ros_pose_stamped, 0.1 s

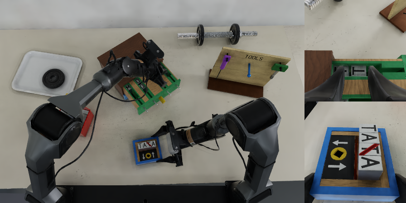R 161 -34 20, -14 81 -57, 99 17 0, 88. L 438 -53 130, 40 -58 -71, -82 -58 1, 29. Camera -1 -4 865, 38 -2 -92, -3 -100 1
right_pose: {position: {x: 0.1611, y: -0.0337, z: 0.0203}, orientation: {x: -0.572, y: -0.677, z: -0.298, w: 0.355}}
right_gripper: {position: 0.0881}
left_pose: {position: {x: 0.4377, y: -0.0527, z: 0.1296}, orientation: {x: 0.822, y: -0.424, z: 0.336, w: 0.180}}
left_gripper: {position: 0.0295}

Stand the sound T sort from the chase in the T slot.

right_pose: {position: {x: 0.1620, y: -0.0394, z: 0.0089}, orientation: {x: -0.578, y: -0.685, z: -0.286, w: 0.339}}
right_gripper: {position: 0.0760}
left_pose: {position: {x: 0.4166, y: -0.0277, z: 0.1517}, orientation: {x: 0.822, y: -0.428, z: 0.330, w: 0.178}}
left_gripper: {position: 0.0290}
